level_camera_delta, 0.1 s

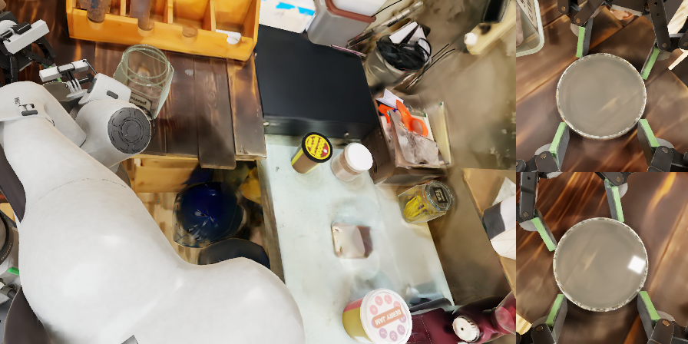R -154 748 458, -40 78 48, 76 0 64, 75. L -220 742 511, 55 78 -29, -47 0 -88, 74. Camera 875, 31 83 45, 94 -35 0

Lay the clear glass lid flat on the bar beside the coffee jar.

R494500504501500501499 L504504498499501499501
